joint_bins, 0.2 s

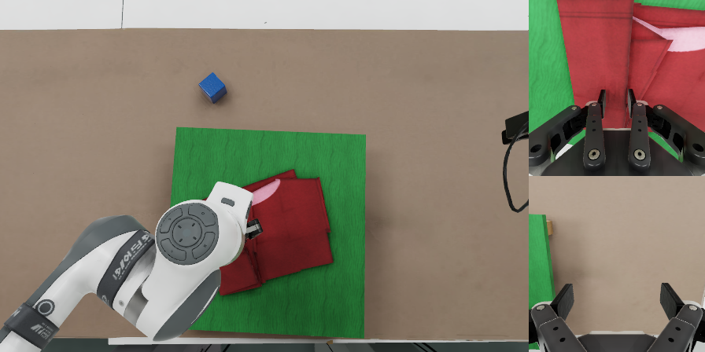R joints 0 1 -3 -88 -1 87 -1, 553 -417 348, -3 0 -100, -1 -100 0, 87. L joints -20 -3 -24 -124 -8 119 -60, 383 61 142, -10 -5 -99, 41 -91 1, 33. Camera 431 -11 863, 12 1 -99, 0 -100 -1

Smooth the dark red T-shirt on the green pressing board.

128 128 128 128 128 128 128 253 128 128 128 128 128 128 128 98
